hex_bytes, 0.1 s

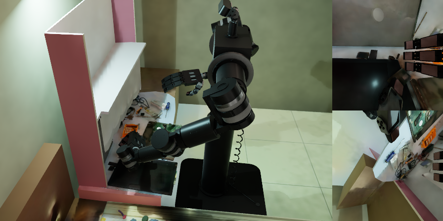R 121 1184 1976, -40 67 -62, -88 -9 46, 117, tips -36 86 166, 67 209 226, 63 236 201, 63 256 169. L -222 1337 1462, 28 89 36, 66 10 -75, 57, tips -23 -99 154, -22 -155 168, -31 -178 145, -30 -196 116. Camera 1361, 0 56 83, 100 0 0

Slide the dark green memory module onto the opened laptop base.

8008008008008008000048008008008008008008008008008008008008008008008047FC80689A800800800800800800800800800800800800
